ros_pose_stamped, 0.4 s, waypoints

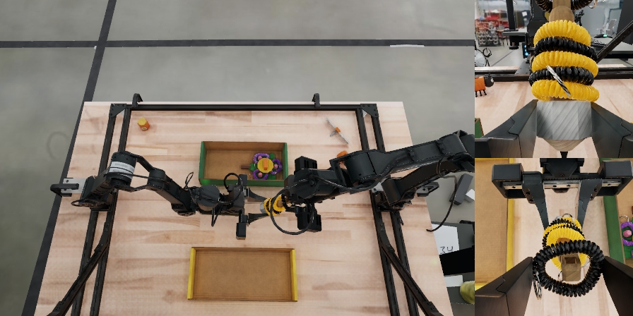R -51 -123 212, 1 53 -85, 100 -3 0, 52. L -46 -69 120, -3 -100 -4, -100 3 0, 36. Camera -301 6 1047, 41 1 -91, 0 -100 -1
right_pose: {position: {x: -0.0513, y: -0.1226, z: 0.2118}, orientation: {x: -0.692, y: -0.668, z: -0.195, w: 0.191}}
right_gripper: {position: 0.0516}
left_pose: {position: {x: -0.0465, y: -0.0690, z: 0.1200}, orientation: {x: 0.501, y: -0.518, z: 0.484, w: 0.497}}
left_gripper: {position: 0.0358}

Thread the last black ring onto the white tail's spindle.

right_pose: {position: {x: -0.0504, y: -0.1108, z: 0.1923}, orientation: {x: -0.692, y: -0.668, z: -0.196, w: 0.191}}
right_gripper: {position: 0.0672}
left_pose: {position: {x: -0.0463, y: -0.0691, z: 0.1202}, orientation: {x: 0.501, y: -0.518, z: 0.484, w: 0.497}}
left_gripper: {position: 0.0000}
